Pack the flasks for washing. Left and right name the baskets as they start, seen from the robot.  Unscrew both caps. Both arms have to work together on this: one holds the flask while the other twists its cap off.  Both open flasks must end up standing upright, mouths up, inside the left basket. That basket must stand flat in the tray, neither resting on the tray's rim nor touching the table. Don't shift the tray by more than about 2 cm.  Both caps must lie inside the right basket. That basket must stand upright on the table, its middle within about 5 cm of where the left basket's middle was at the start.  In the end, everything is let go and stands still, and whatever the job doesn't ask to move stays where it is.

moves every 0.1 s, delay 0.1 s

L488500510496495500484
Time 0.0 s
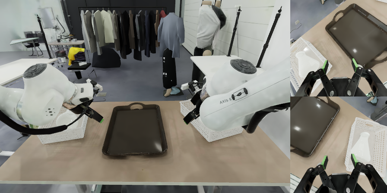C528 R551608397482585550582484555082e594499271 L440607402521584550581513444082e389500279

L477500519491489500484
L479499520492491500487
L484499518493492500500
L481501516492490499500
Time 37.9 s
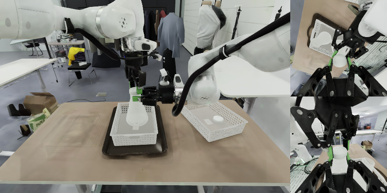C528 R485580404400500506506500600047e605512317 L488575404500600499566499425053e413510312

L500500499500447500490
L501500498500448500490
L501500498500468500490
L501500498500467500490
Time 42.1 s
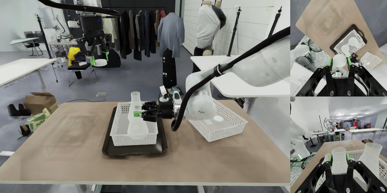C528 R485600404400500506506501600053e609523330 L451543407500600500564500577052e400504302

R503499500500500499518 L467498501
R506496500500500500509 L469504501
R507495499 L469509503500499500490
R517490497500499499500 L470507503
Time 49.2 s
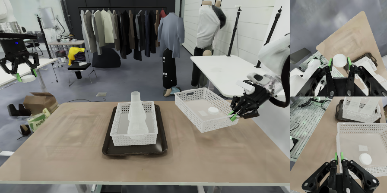C528 R587605394430571488472489595010e605504298 L370560412500600501556499583052e384501293

R454464500501503500490
R454463498501503500490
R453464498500503501490
R454465499500503501490
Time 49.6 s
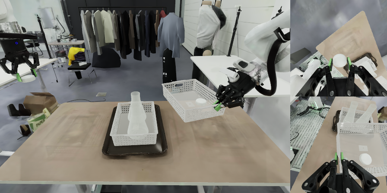C528 R568591394430571491476488596010e591501289 L370560412500600501556499583052e384501293

R454464500500503501490
R455465500500503500490
R457466499
R469475500501502500490
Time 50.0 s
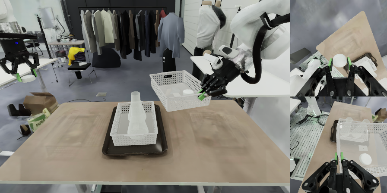C528 R549576394430571493479489597010e582501283 L370560412500600501556499583052e384501293

R480483501
R493494501e503499496
R497498501e506499499
hold
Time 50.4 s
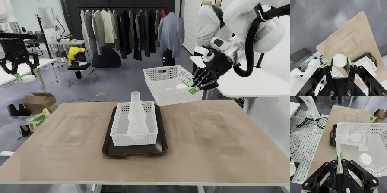C528 R544572394430571494480488597010e580501280 L370560412500600501556499583052e384501293

hold
hold
hold
R485499500500501500490
R470499500
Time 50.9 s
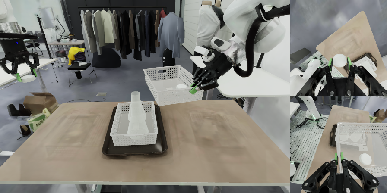C528 R543572394430571494480488597010e580501280 L370560412500600501556499583052e384501293

R470500500500502500490
R473500500
R472500500
R466501500500502501490
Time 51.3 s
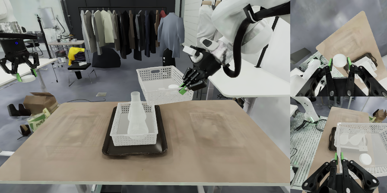C528 R532572394430571495482488598010e578501278 L370560412500600501556499583052e384501293

R465500501
R468500501
R468500501500502500490
R466500502
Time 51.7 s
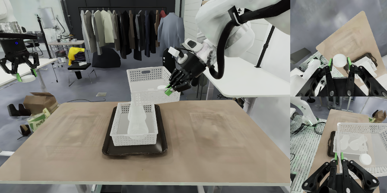C528 R516572393429571497484488598010e577501278 L370560412500600501556499583052e384501293

R466500501e505499505
R467499501500501501490
R468500502500502500490
R467500501
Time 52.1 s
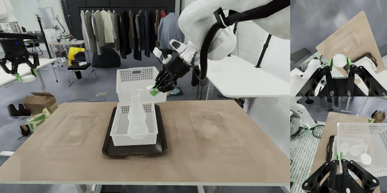C528 R503572393429570498486488598010e578501280 L370560412500600501556499583052e384501293

R466500500500502500490
R467500501
R468500502
R467500502500501500490
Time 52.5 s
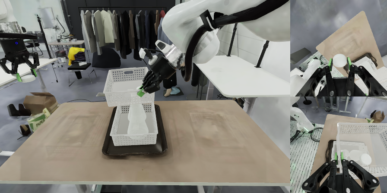C528 R489572393429570500487488598010e579502284 L370560412500600501556499583052e384501293

R467500502500502500490
R466501501
R466500501500502500490
R467502502
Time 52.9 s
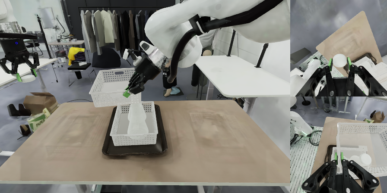C528 R474572393429570501490488599010e583503293 L370560412500600501556499583052e384501293

R468506502500502500490
R467506501e502509528
R468508502e496510525
R468510501501502500490
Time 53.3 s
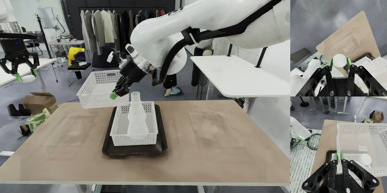C528 R463575393429570502491488599010e586506304 L370560412500600501556499583052e384501293

R468511501
R470515502
R470515503500502500490
R471516503
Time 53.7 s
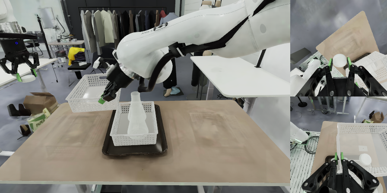C528 R449580393429570504494488599010e581511314 L370560412500600501556499583052e384501293

R471518501 L501504502
R471518502500501500490 L502508505
R472518502500502500490 L503511507
R471519502 L506519512
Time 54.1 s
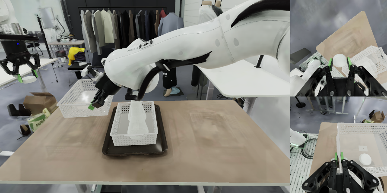C528 R437588392429570505496488599010e574517321 L371562414500600500556500583052e385501295

R471518502501502500490 L509525516
R471517502 L510529518500499500490
R471520501500502500490 L509528518
R471519502 L509526517
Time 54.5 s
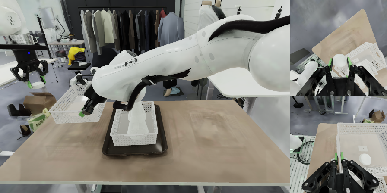C528 R426596392429570507498488599010e565525325 L374573420499600500556501583052e387503301

R472517502 L509526517500499499490
R471518501501502500490 L509527518
R471518502 L509527519501499500490
R471518501 L509526517
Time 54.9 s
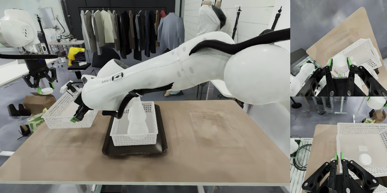C528 R415603392429570508500488599010e556533327 L377585427500600500555500584052e389505308

R470520502500502500490 L510527517500499499490
R472520503 L509528518500498499490
R472519500 L508526518
R479519500 L508523515
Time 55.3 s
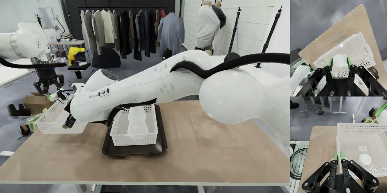C528 R403612392429570509501488599010e547543327 L381597434500600500553501585052e392508316

R488517503501501500490 L506517512
R492516502 L504514511
R492512500 L504512510
R493510500 L504509508
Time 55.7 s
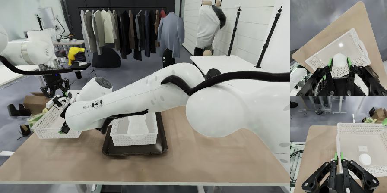C528 R399618392429570510502488599010e542549327 L383603438500600500553501585052e394511321

R495508502500501500490 L503507506
R496506501 L502505504
R497506500 L502505504500499500490
R499506500 L502505504
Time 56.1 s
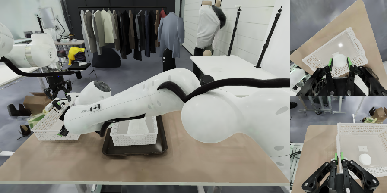C528 R398621392429570510502488599010e540552327 L384605440500600500553501585052e395512323

R499508500 L502506505
R499509500 L502506505
R499506500 L501503503
R499503500 L501501502
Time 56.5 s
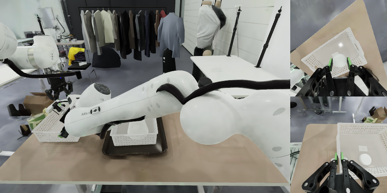C528 R398623392429570510503488599010e540553327 L385608441499600499552501585052e395513325

hold
hold
hold
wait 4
R501500499500500499521 L500515502
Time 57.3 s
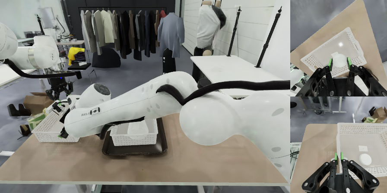C528 R398623392429570510503488599010e539554327 L385608441500600500552501585052e395514326

R501498499500500499521 L500530503501500499490
R501497499500500500521 L500531503
R505483498500500500512 L500526503
R509471495 L500521502501501500490
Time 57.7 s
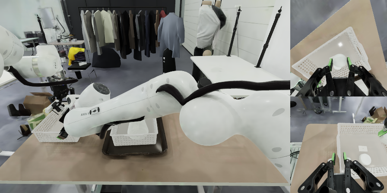C528 R398622392430570511503487599032e540551327 L385618442500600500552499585052e396516328

R509474494 L500520501
R512478491 L500519500
R514480491 L501514500
R518469488 L500519500
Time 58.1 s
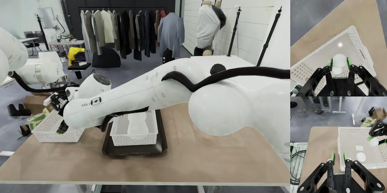C528 R402611390430570511503487599032e544543325 L385626442501600501553499585052e396518331

R514476490 L500516501
R515483489499500500540 L500511501
R518483488500500501540 L500508500
R524472484500500501540 L500513500
